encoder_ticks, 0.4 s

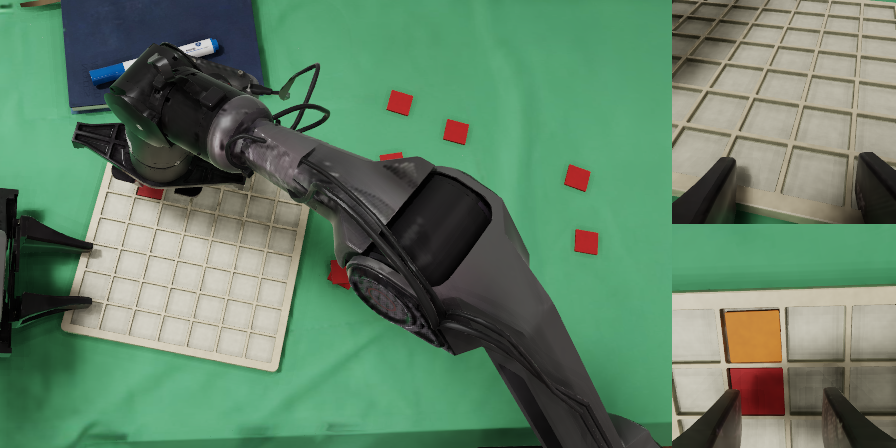R joints 50 138 -108 -3 61 65, 324 64 33, 6 6 -100, -24 -97 -7, 35. L joints 12 137 -36 97 -69 8, 227 146 16, 3 -94 -35, -100 -4 1, 50. Camera 2 -6 865, 31 -12 -94, -4 -99 11
2613,3620,815,2010,2737,2785,35,2190,3612,1638,3157,1265,2137,50

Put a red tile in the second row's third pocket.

2485,3443,1089,1970,2628,2698,34,2195,3622,1630,3146,1339,2141,50
